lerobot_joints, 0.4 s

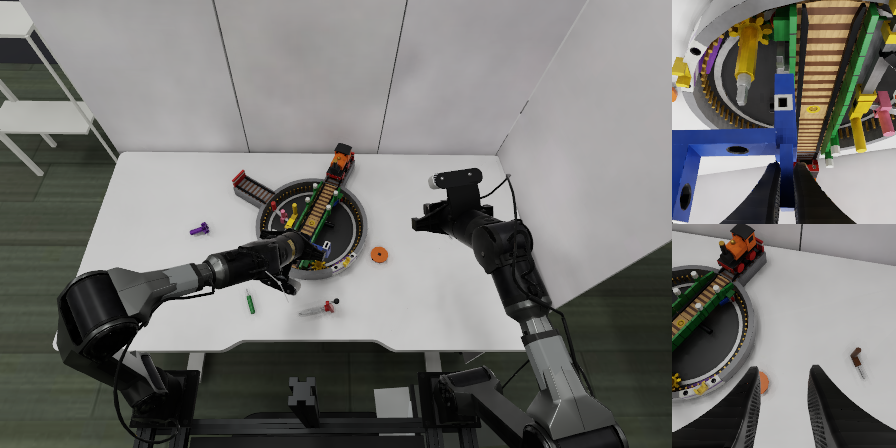R joints 12 62 -62 0 50 0, 299 -240 318, 70 17 -69, 23 -97 -1, 26. L joints -53 95 -58 46 29 115, 310 23 154, 59 -25 -76, 37 93 -1, 7. Camera -106 -36 939, 51 -2 -86, 1 -100 3
{"right_j1.pos": 12.0, "right_j2.pos": 62.1, "right_j3.pos": -62.5, "right_j4.pos": -0.1, "right_j5.pos": 50.4, "right_j6.pos": 0.3, "right_grip.pos": 26, "left_j1.pos": -52.9, "left_j2.pos": 94.6, "left_j3.pos": -58.4, "left_j4.pos": 45.7, "left_j5.pos": 28.8, "left_j6.pos": 115.0, "left_grip.pos": 7}

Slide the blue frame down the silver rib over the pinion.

{"right_j1.pos": 12.0, "right_j2.pos": 62.1, "right_j3.pos": -62.5, "right_j4.pos": -0.1, "right_j5.pos": 50.4, "right_j6.pos": 0.3, "right_grip.pos": 27, "left_j1.pos": -52.4, "left_j2.pos": 97.5, "left_j3.pos": -59.2, "left_j4.pos": 48.7, "left_j5.pos": 27.0, "left_j6.pos": 112.8, "left_grip.pos": 0}
